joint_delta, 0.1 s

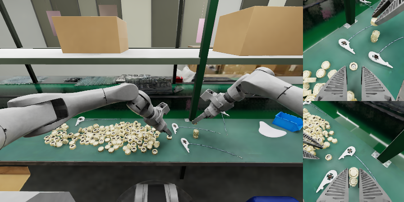R joints -34 -60 -42 -97 34 -63 45, 377 -249 121, 39 39 -83, 71 -70 1, 28. L joints 15 33 78 -96 -88 56 19, 332 -69 67, 37 -43 -82, -76 -65 0, 44. Base. Camera -242 26 576, 89 0 -46, 0 -100 0

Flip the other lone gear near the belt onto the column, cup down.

R497500500500500502499472 L502496502505503497498502
